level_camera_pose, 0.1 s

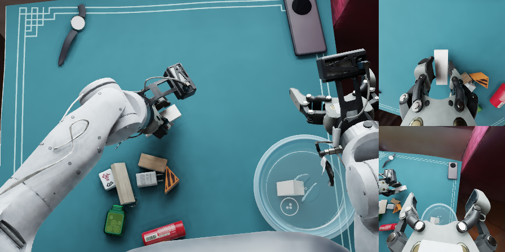R 238 808 293, -15 56 82, 98 -3 21, 121. L -57 1043 294, 34 92 22, 53 1 -85, 31. Camera 1092, 0 97 26, 100 0 0
R559702323485556582598497521121 L486761324534592522553501415031

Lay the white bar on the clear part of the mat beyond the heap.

L486761327531591526566500425000
